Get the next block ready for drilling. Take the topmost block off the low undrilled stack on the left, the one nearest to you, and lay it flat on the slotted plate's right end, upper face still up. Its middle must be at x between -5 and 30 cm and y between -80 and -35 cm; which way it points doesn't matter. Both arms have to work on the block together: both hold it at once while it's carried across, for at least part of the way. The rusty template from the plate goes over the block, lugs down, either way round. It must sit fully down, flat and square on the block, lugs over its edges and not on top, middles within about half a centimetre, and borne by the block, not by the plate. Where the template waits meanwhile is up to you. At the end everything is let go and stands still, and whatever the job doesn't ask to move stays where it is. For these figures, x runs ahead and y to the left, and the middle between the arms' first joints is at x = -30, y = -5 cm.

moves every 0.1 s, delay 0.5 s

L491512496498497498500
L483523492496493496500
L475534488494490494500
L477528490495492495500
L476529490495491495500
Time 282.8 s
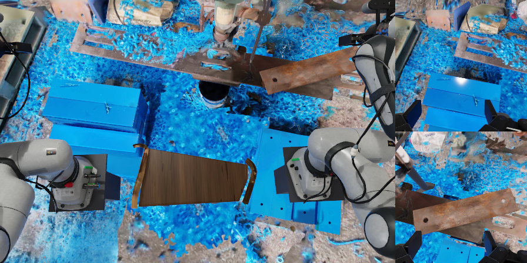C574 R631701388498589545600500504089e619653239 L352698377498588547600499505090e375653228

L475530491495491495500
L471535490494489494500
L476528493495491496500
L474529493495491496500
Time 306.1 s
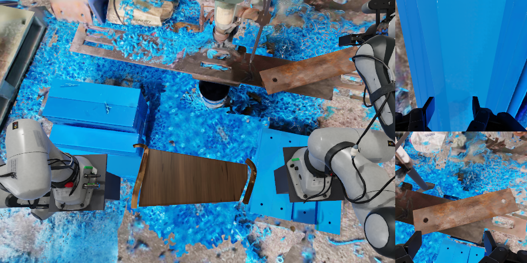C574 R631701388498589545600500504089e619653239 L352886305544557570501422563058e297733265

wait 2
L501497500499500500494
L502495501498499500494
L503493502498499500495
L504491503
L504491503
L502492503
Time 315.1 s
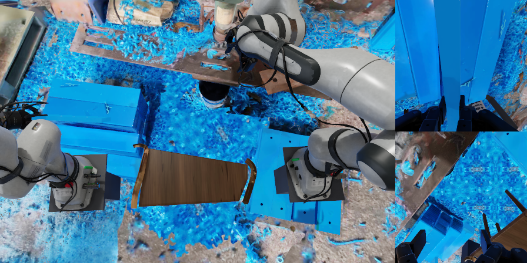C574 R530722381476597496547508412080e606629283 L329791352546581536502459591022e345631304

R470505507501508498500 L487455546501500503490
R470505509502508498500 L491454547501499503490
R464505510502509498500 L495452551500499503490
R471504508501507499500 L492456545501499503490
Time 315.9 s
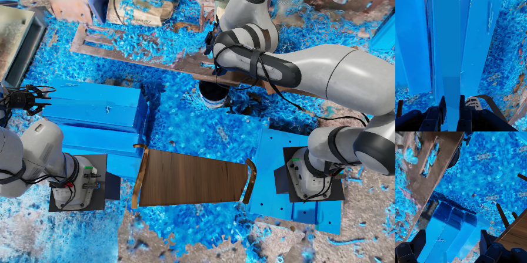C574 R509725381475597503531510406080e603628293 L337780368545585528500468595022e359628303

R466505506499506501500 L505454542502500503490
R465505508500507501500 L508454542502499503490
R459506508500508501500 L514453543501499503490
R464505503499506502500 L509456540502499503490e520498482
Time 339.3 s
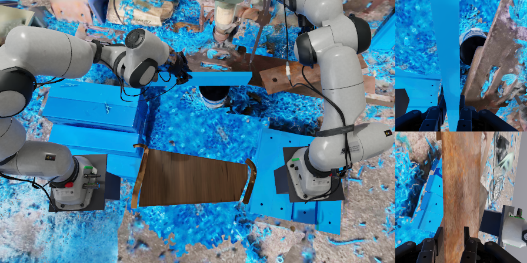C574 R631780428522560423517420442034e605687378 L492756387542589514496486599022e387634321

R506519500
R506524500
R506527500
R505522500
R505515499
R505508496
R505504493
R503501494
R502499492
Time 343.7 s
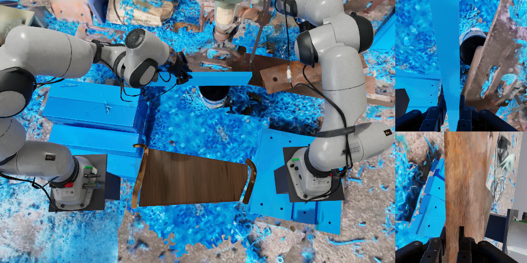C574 R635787422523561424517420442019e604681376 L493755387542589515496486599022e387634321

R508456462519501507486
R509457458521501508490
R509460455522501509490
R509464453522501509490
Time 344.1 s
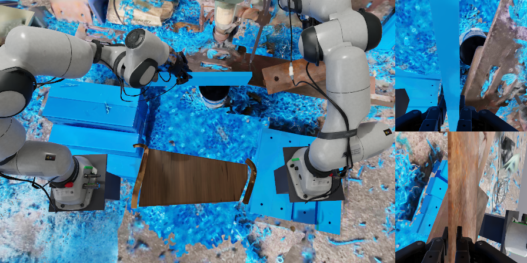C574 R636781421523565428519424438014e604672372 L493755387542589515496486599022e387634321

R508469452521502509490
R506474453520502509490
R505479456519502509490
R504483459518503509490
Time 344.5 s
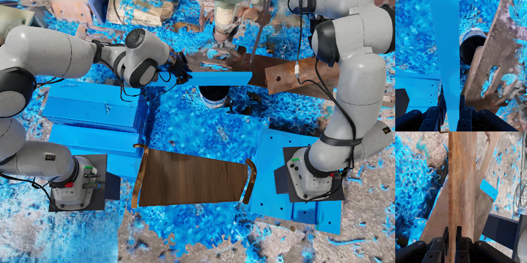C574 R638774417519583447524444421013e607650356 L493755387542589515496486599022e387634321

R502484465516503508490
R500484470513504507490
R497484478508504506491
R496483485504504504491
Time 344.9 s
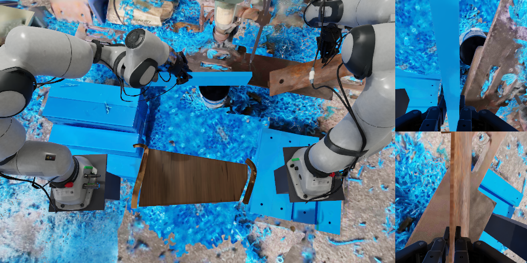C574 R641768410513594469529466410010e616635336 L493755387542589515496486599022e387634321

R494481492502504503492
R494479497501504502493
R495477498500504502493
R495475498500504502493
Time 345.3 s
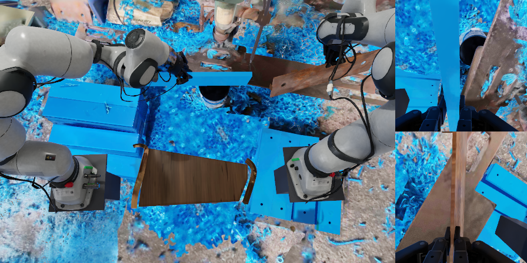C574 R642766403508598482531481407008e623628321 L493755387542589515496486599022e387634321

R495475498500504502493
R495475498500504502493
R495475498500504502493
R495475498500504502493
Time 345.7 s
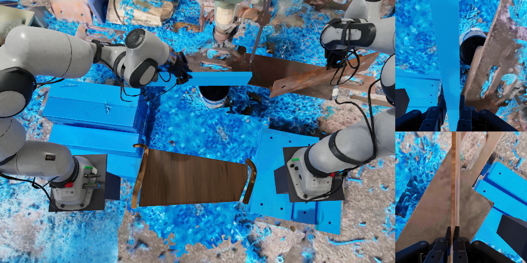C574 R642766401507599485532483407007e626627316 L493755387542589515496486599022e387634321

R496475498500504502493
R497476498500503502493
R500500500500500500493
hold
R501506500
R501505500
R501505500
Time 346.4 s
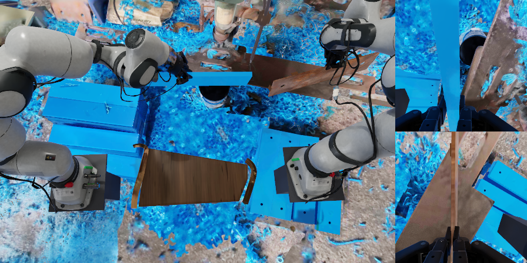C574 R641765401507599485530484406007e626627316 L493755387542589515496486599022e387634321

R501502500
R501499500
R501496500499501501493
R501493500
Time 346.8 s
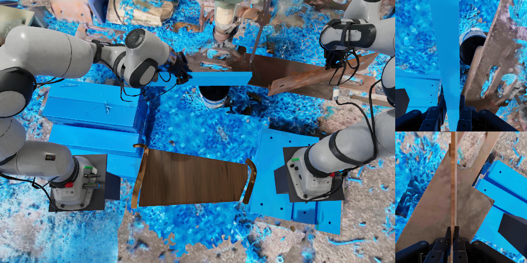C574 R641765401507599486530484406007e626627315 L493755387542589515496486599022e387634321

R501490499
R501487499
R501484499
R501481499499502502493
R501481499
R501482499
R501483500
R502484500
R502485500
R502486500
R502487500
R502490501
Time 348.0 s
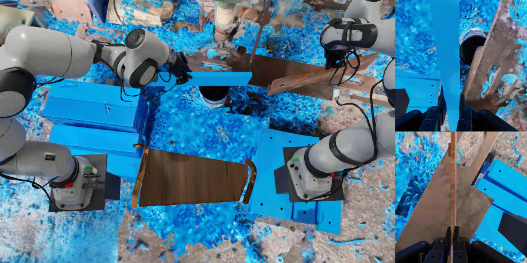C574 R641764401506599485529484406007e626627314 L492756387542589515496486599022e387634321

R502494501
R502499501
R501502500
R501503500
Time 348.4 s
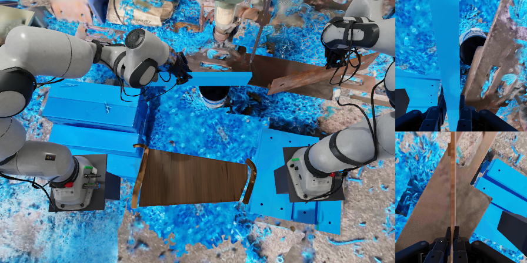C574 R641762400505599485529484406007e627627313 L492756387542589515496486599022e387634321

R500503500
R500503500
R500503501
R501498500 L501503499502501500490
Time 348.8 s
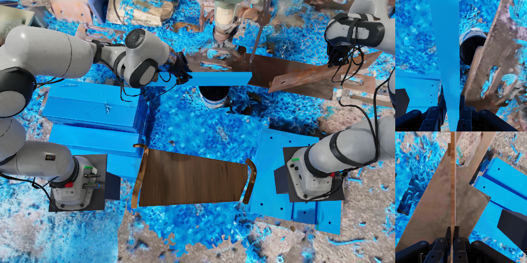C574 R641760400504599485528485405007e628627311 L492756387542589515496486599022e388634321

R502493500 L502505498504502500490
R503484500 L502507497507502499490
R503475501 L503508497509503499490
R503463501 L502508497510503500490
R503454501 L502508497509502500490
R502448500 L502507497509502500490
R501445500 L502507496509502500490
R500445499 L502507495510503500490
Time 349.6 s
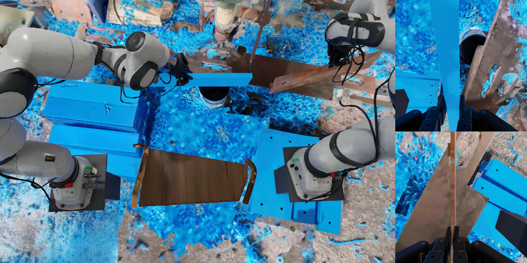C574 R642758400505598483529483406007e629627310 L493757386543588517497482598022e389635321

R499446500 L501508494510503500490
R498454501 L510508495510503500490
R497468503 L513507495509503500490
R496474504 L524508496510504500490
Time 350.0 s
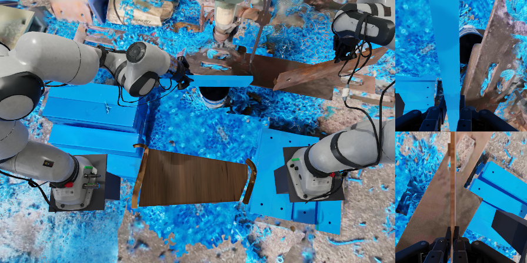C574 R644747400505598483529482406007e631627304 L494759385544587524499474597022e393635319

R496484505 L522508498508503500490
R495485505 L524511501508503500490
R494488505501502499493 L533516506511503501490
R492489504501505499493 L541521511515504501490
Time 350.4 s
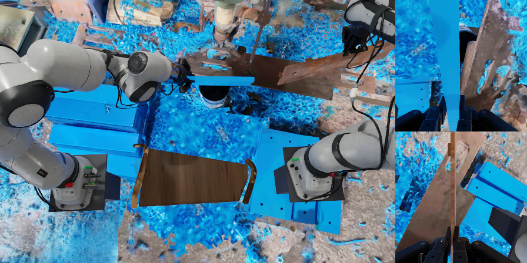C574 R645733399504599484528483406007e634627297 L496760385545584531499465594022e398636316

R491490503501506499493 L544524513516505502490
R490491502501508499493 L550526514518506503490
R489491502501508500493 L551527517520506503490
R489492502501508500493 L546524520520506503490
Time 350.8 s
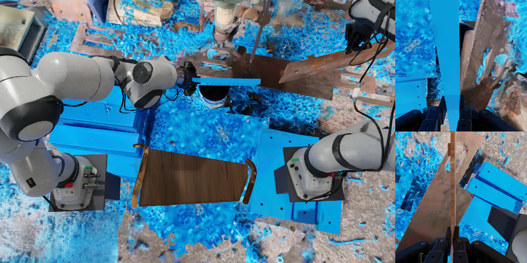C574 R645731398504599483528483405007e635627295 L503757382547581536499459591022e406637309

R488492501501508501493 L547522523521506503490
R486493501501508501493 L548521525522506504490
R485493501501508502493 L544519526522506504490
R484493500501508502493 L545519530523506504490
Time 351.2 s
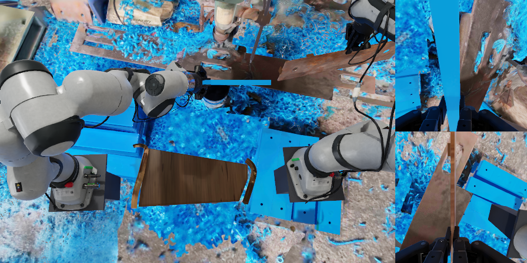C574 R644730398504598483520482404007e634627295 L515760380548576544500450587022e418643303

R483494500501509503493 L546520534523506503490
R483494500501508503493 L541519536522506504490
R481495499501509503493 L537521543522506504490
R480495499501509504493 L533521547521506504490
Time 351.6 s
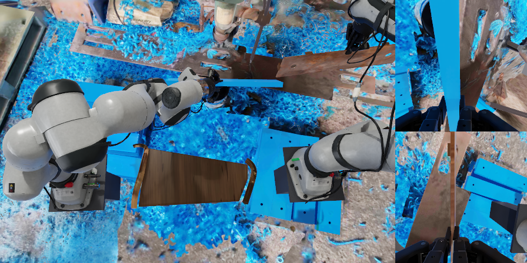C574 R644730397505598482512482402007e634627294 L528763381550570552500440580022e430653296

R479496498501508504493 L528521548520506504490
R480496499501506505493 L519519540517505504490
R481496499501505505493 L514519538515505504490
R481496500501505505493 L509519536514505505490
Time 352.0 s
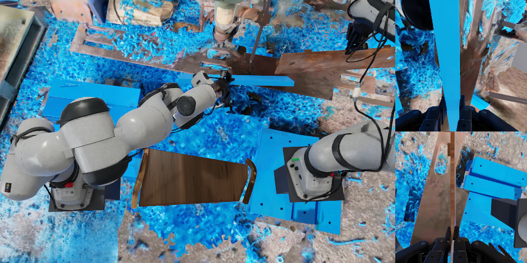C574 R644729397505598482505481402007e634627294 L539765385551564558501432574022e439664291

R481495500501505505493 L507518535513505505490
R481495501501505505493 L504517534512504505490
R481495501501504505493 L503518531512504505490
R482495501501503505493 L502519528511504506490
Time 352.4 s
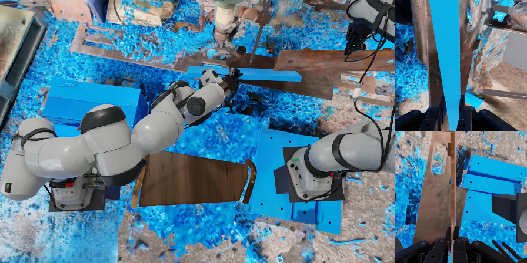C574 R643729396504598481498481402007e634627294 L547767392552558563501426567022e445675292

R482496501501503505493 L501520526511504506490
R482496501501503505493 L500521525511504506490
R482496500501503505493 L500521525511504506490
R484496500501503504493 L498520524510504506490
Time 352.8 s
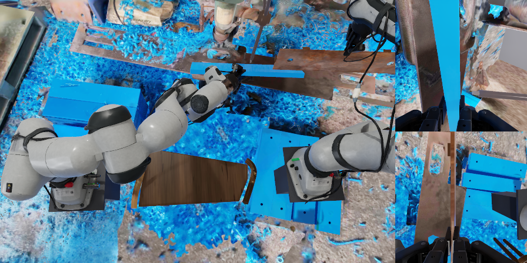C574 R642729396503598481494481402007e634627293 L551768398553555565500423564022e448681294

R489497500501502503493 L497520522510504506490
R494498500 L495519519509504507490
R496499500 L494519517509504507490
R497499500 L494519516509504507490
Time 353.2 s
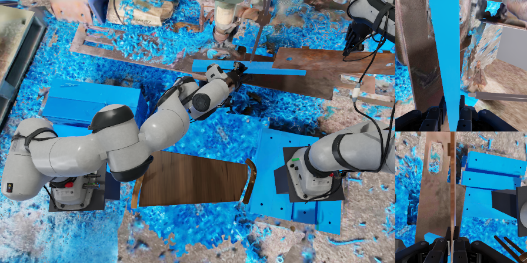C574 R640729396501598481492481402007e634627293 L553768400554553566500422563022e448684296

R497500501 L494519516509504507490
R498500501 L493519515508503506490
R498500501 L494519511506502504490
L495517506504501503490
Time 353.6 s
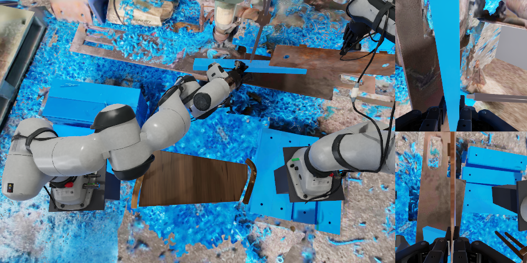C574 R638728396500598482491482402007e633627292 L554768401554552566500422562022e449686297

L496514502
L498507499
hold
L499497499
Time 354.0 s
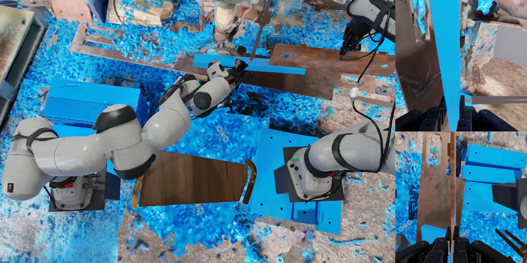C574 R637728395498598482491482402007e633627292 L553770405553551568505418557022e450689297

L498497499
L497498499
L497499499
L497500498
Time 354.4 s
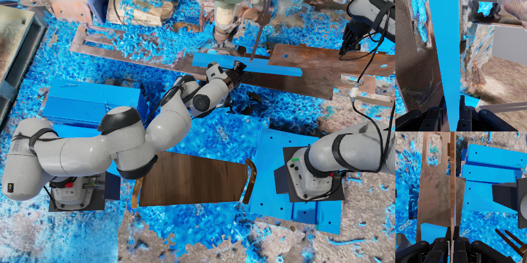C574 R637728396498598482491482402007e633627292 L553774406554549569507416554022e450693298

L497500497
L498499497
L498499497
L497498498
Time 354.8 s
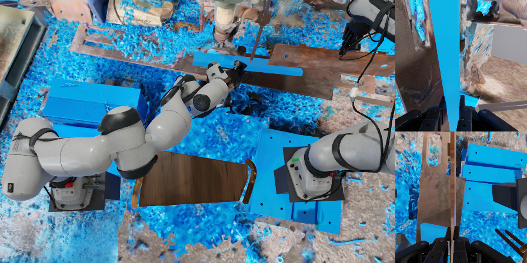C574 R637728396498598482491482402007e633627292 L553773406554549569507416554022e450693298

L497503499
L496509499
L496514497
L496517496
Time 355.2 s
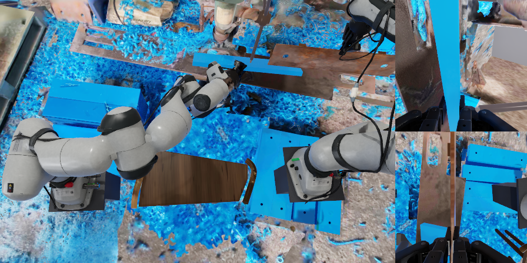C574 R637728396498598482491482402007e633627292 L553773406553550569507417555022e450693298

L498518495500500499514
L499519496500501500513
L499522496500501500523
L498527497500501501516
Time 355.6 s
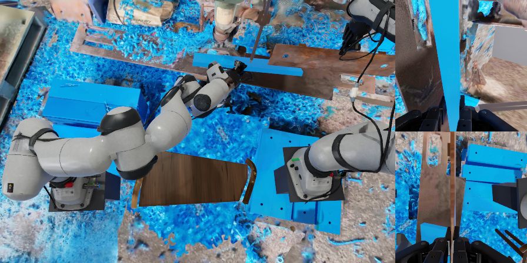C574 R637728396498598482491482402007e633627292 L553774406553550569507417556022e450693297

L498533497500501502517
L498538498499501502507
L498539495499501502510
L498540493
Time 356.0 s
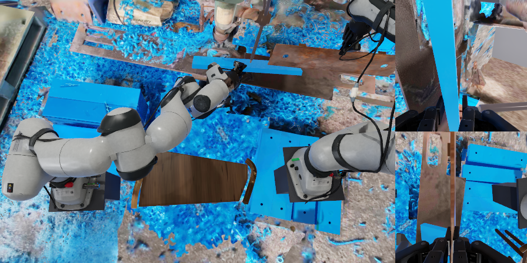C574 R637728396498598482491482402007e633627292 L553773405553549569505417556035e450693297

L497537489
L497535484
L496532479
L495530476
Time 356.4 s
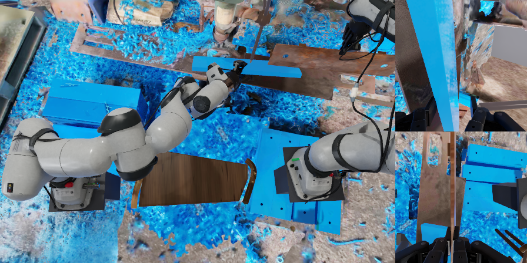C574 R637728396498598482491482402007e633627292 L553774404554549569505417555052e451694296

L491530472500500503500
L486535469499500505500
L480534475501504511490
L476532483504509517490
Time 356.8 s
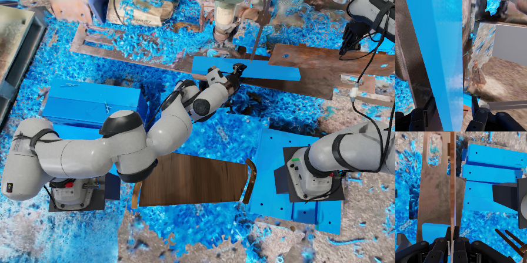C574 R637728396498598482491482402007e633627292 L553776402554549568505417556055e451695295

L472528491506513522490
L470525495506515525500
L471523494505515525500
L472523491504516525500
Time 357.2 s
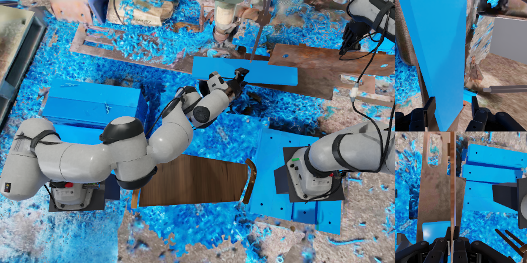C574 R637728396498598482491482402007e633627292 L555774395556546569503416554055e451694290

L472524488503517525500
L471525486503518525500
L468525487503519525500
L466523488503519524500
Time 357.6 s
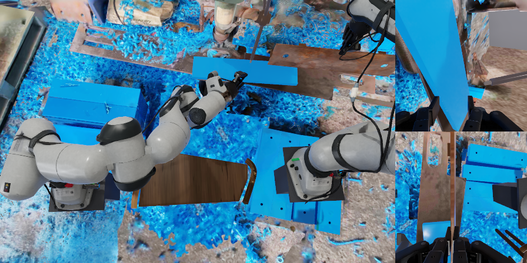C574 R637728396498598482491482402007e633627292 L551773394557547567524412542045e450689290

L461522490502520524495
L458521491501520523495
L453520494499521522490
L449518495498521521494
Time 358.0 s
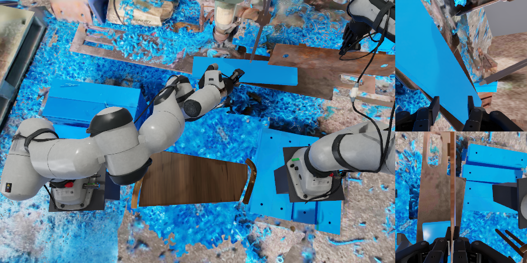C574 R637728396498598482491482402007e633627292 L546771395557553563547416528045e447680295

L458517493497517516495e469468538
L457516494497516514493
L457517493497516514493
L458520493496516514493
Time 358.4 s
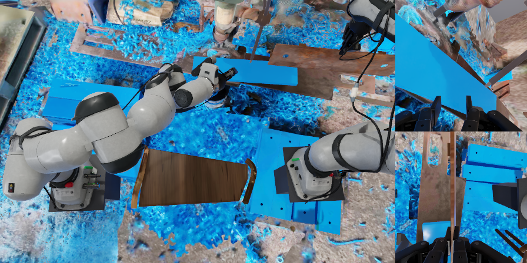C574 R637728396498598482491482402007e633627292 L538770397557559558564425514040e442671301

L454520497497516513492
L452518501499516512492
L450517504500516512493
L464518498499512509500e464491532
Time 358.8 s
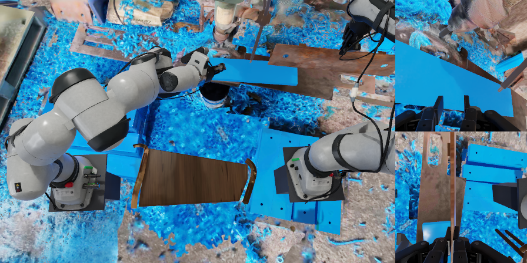C574 R637728396498598482491482402007e633627292 L525768401557565550575434501031e433660312

L466519498500512507491e467496532
L464522498501514507491
L459524499501515507492
L468521499500512505500
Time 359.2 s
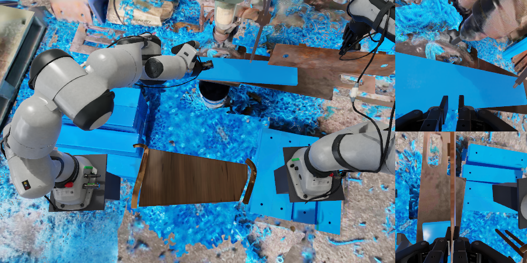C574 R637728396498598482491482402007e633627292 L510768406557571542581442488019e421654324

L468521503501512503492
L469523504502513502492
L470527505503514501493
L475529504501512501500e477519533
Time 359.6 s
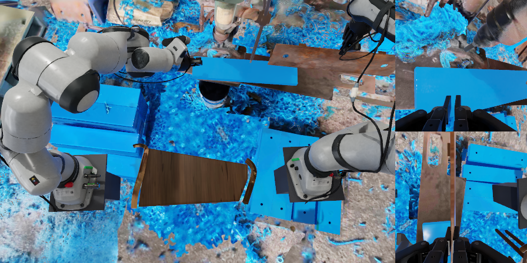C574 R637728396498598482491482402007e633627292 L501769409558572538581446478010e413652332

L486537504501509500500e482526535
L498541503500507499500
L506540502499505497490
L511539502499504497497
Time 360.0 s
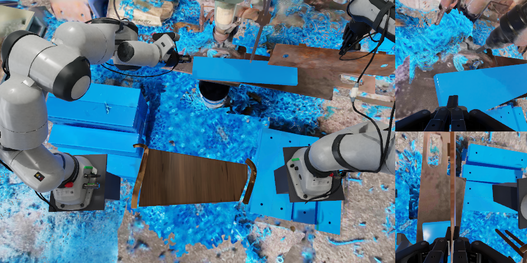C574 R637728396498598482491482402007e633627292 L490770413560571535580449467002e406653338

L513536503499503497497e493532529
L513532505499503497500e489531529
L511530505498503497500
L507529507498502497500
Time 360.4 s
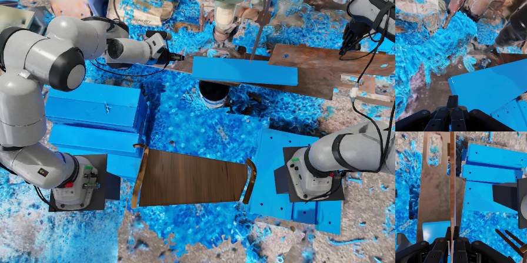C574 R637728396498598482491482402007e633627292 L483774417563570534577451459003e401656344

L507528508
L510526505499501498500e487526523
L512522502498501497500e488523520
L510521499498501498500
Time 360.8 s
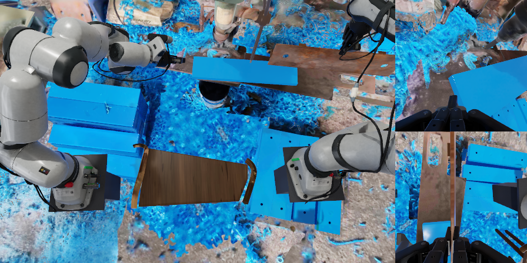C574 R637728396498598482491482402007e633627292 L484778417565568533575450456000e401660348

L507520499497501498500
L506518500497500499500
L508517499497500499500
L508516499
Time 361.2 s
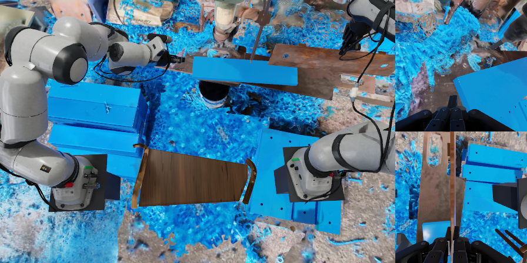C574 R637728396498598482491482402007e633627292 L484781420566567533574450455000e399663351

L507513499
L504509500
L502504500
hold
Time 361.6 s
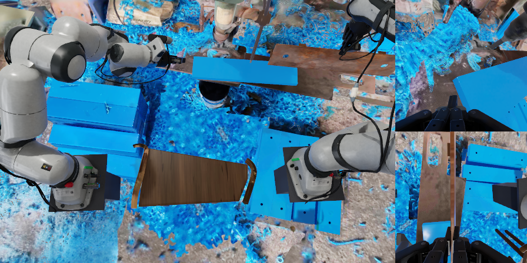C574 R637728396498598482491482402007e633627292 L485782420567567533573449455000e397664353

L499497500
L499496499
L498497498
L498497498
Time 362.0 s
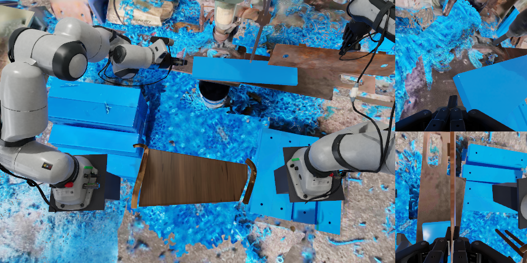C574 R637728396498598482491482402007e633627292 L487787419568567531573447456000e396668355

L498497498
L498497498
L498497498
L498497498
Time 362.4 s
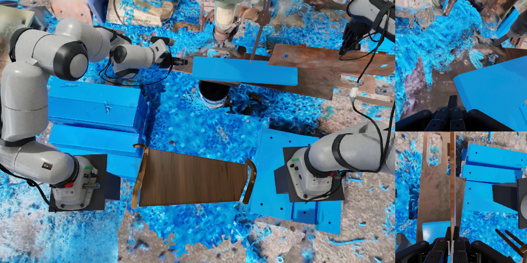C574 R637728396498598482491482402007e633627292 L487787420568567531573447456000e396668356

L498497498
L498498497
L498500497
L498501496
L498501497
L499501498
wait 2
